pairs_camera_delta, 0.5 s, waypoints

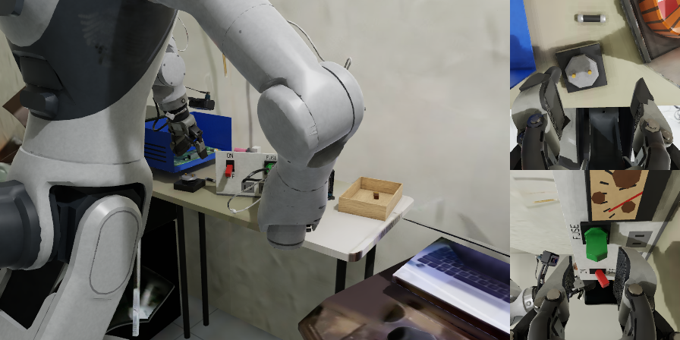R 49 14 1073, -3 -33 94, 0 95 33, 39. L -164 -46 1198, 25 79 56, 81 16 -57, 61. Camera 445, 0 -95 -32

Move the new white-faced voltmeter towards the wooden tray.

R: grip=+1 | L: position x=-20 y=+32 z=+17 rotation rx=-1.4 ry=-9.9 rz=-1.6 grip=+1
